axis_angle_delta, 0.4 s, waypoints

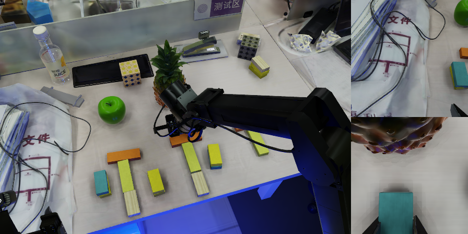R 451 -89 15, 49 0 -87, 1 -100 0, 29. L 234 285 164, 82 1 -57, 1 -100 0, 87. Camera 3 52 720, 56 -15 -82, -27 -96 0

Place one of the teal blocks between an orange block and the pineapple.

right position: 0.0 -0.1 0.1; rotation: -0.77 -0.45 -0.44 0.2; gripper: 4.1
left position: 0.0 0.0 0.0; rotation: 0.93 -0.29 -0.21 0.1; gripper: 8.8
